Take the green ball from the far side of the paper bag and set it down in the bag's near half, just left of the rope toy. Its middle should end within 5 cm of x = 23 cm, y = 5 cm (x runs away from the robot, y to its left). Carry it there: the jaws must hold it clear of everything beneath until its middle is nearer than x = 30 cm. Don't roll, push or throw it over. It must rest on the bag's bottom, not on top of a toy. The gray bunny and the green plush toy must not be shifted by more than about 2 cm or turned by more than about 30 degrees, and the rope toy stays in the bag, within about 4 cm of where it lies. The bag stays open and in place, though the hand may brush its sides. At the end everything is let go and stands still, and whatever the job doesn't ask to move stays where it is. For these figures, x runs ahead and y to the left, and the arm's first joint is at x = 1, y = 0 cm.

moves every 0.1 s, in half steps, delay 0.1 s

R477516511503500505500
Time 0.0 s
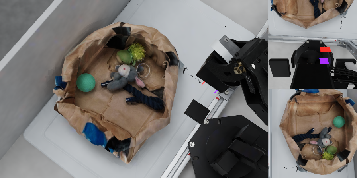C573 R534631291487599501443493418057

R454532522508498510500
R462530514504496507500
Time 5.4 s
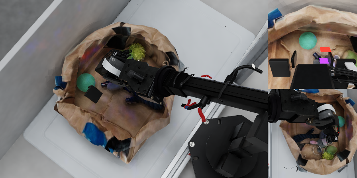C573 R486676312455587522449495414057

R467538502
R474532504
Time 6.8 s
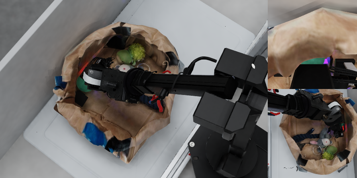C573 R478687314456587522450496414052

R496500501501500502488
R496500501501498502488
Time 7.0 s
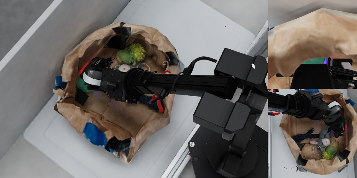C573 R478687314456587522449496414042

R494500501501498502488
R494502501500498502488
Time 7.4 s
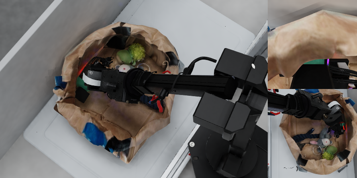C573 R478687314455587522450497413036

R498502500500500500488
R496502499500498500488
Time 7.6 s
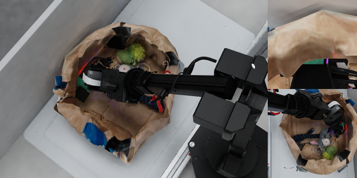C573 R478687314455587523450496414034

R494500501500498502494
R496500501500500502494
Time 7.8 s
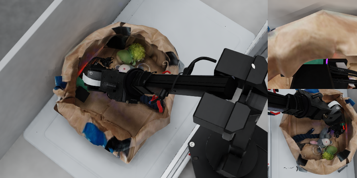C573 R478687314455587522450497413034

R496502501500500500494
R496502501500500500504
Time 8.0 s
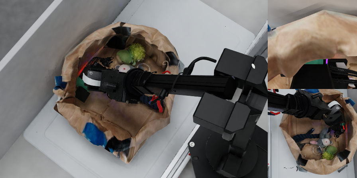C573 R478687314455587522450497413034

hold
hold
R496500501
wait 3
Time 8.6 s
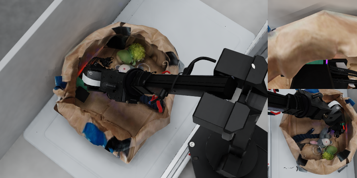C573 R478687314455587522450497413034

R505476497497506497500
R516450493492514490500
R526438484489520487500
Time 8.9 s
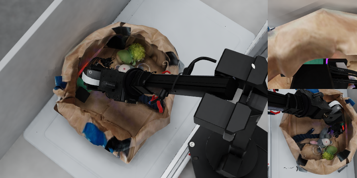C573 R480684313461590521445496416034

R533436475487524487500
R544458461485526484500
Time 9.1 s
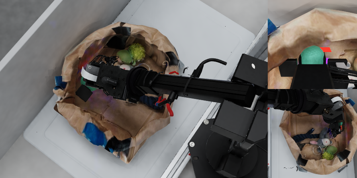C573 R484679310470593520438497421034

R545474455485526486500
R530490468490514491500
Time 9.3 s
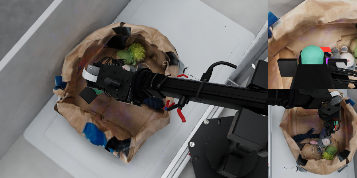C573 R487675307475595519430496428034

R536498467490514489500
R556504454484524482500
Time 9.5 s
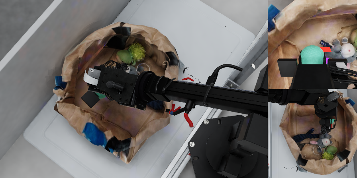C573 R490675304479596517427496432034

R537500466488516489500
R534508467488514489500
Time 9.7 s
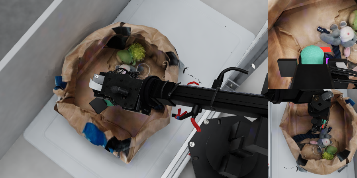C573 R494674301484598514423497437034

R546518462486522482500
R538514468489516485500
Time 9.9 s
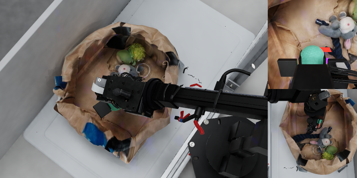C573 R498676297491599510417499444034

R523522479490512489500
R518530484490514489500
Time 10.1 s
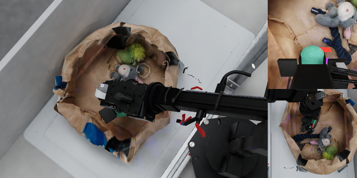C573 R499677295494599508415499447034

R517532488490512489500
R513530489492510492500
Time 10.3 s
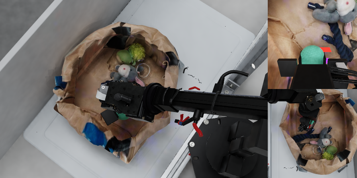C573 R500680294498600506413501450034

R512522493493508494500
R507520496497504497500
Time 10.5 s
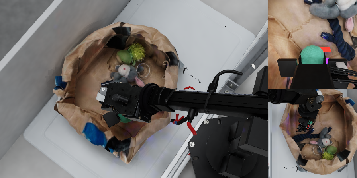C573 R501682294500600504412502452034

R504518499
R507520497
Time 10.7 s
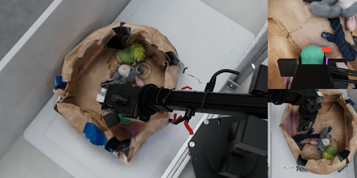C573 R501683293500600503412502453034

R507520497
R507520497
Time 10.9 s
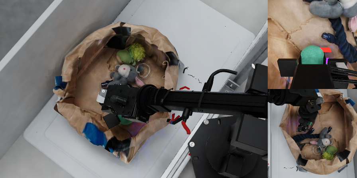C573 R501685293500600503412502453034

R506514499
R508510500
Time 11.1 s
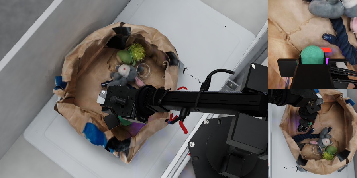C573 R501686293501600503412502453034

R506506499
R506504499
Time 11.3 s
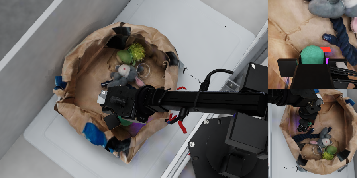C573 R501686293500600503412502453034

R506504499
R507506497
R506504499
R504504499
R504504499
R504504499
R504504499
R506504499
R506504501
R504504501
R504504499
R507504497
R507504497
hold
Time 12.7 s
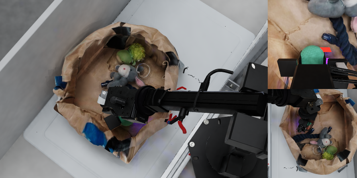C573 R501687293501600503412502453034

hold
R504502501
hold
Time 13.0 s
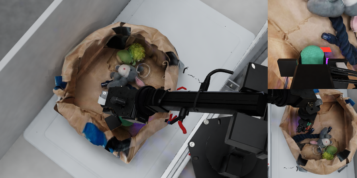C573 R502687293501600503412502453034

hold
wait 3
R500500500500500500523
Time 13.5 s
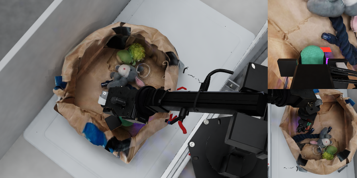C573 R502687293501600503412502453034

R500500500500500500523
R500500500500500500514
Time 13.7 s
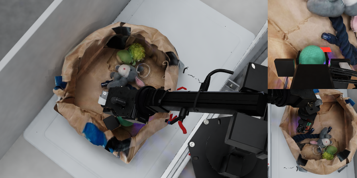C573 R502687293501600503412502453054

hold
hold
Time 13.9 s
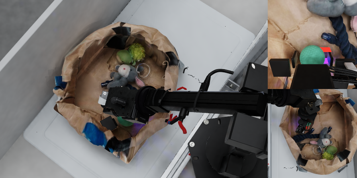C573 R502687293501600503412502453056

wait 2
R500478500
R500454500
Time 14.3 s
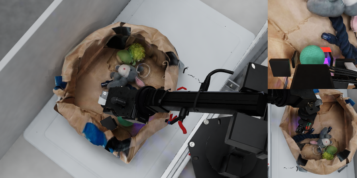C573 R502687293502600503412503453056

R497424505
R491406512
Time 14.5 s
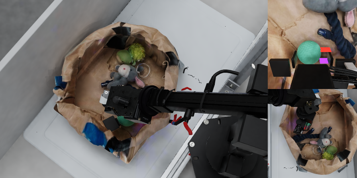C573 R504681293505600502412505454056

R484398523
R484398531
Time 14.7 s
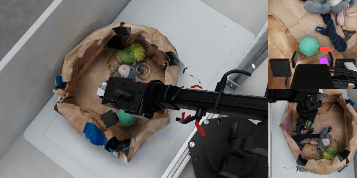C573 R503671295504600503412505453056

R487410530
R492420527
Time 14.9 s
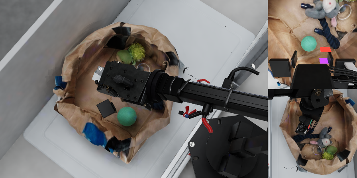C573 R501662298503600503411504454056

R494452515
R497482503
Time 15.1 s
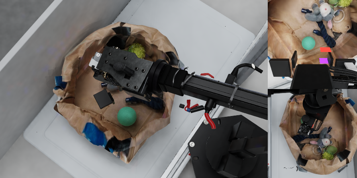C573 R501657300502600503411504454056

R498492500
R499492498
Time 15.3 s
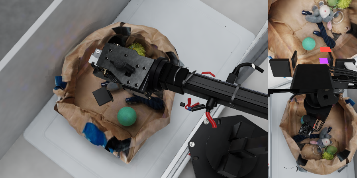C573 R501657300502600503411504454056

R500492498
R499492498
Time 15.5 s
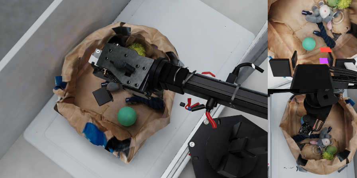C573 R501657300502600503411504454056

R500492498
R499492496
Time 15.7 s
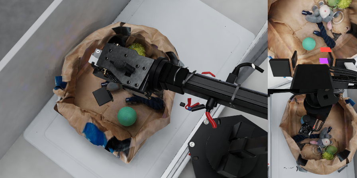C573 R501657300502600503411504454056

R499492498
R499492498
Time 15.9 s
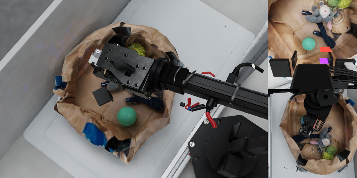C573 R501657300502600503411504454056

R501492496
R500492498
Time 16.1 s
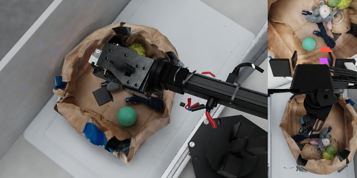C573 R501657300502600503411504454056

R498492500
R499492498
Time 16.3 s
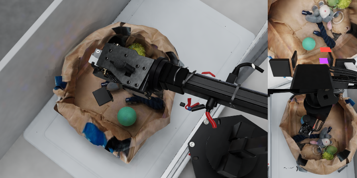C573 R501657300502600503411504454056

R499490498
R499492498
R500492498
R500492498
R500492498
R499492498
R499492498
R498492500
R500492498
R500492498
R500492498
R499492498
R499492498
R500492498
R499492498
R500492498
R499492498
R499492498
R500492498
R500492498
R499492496
done
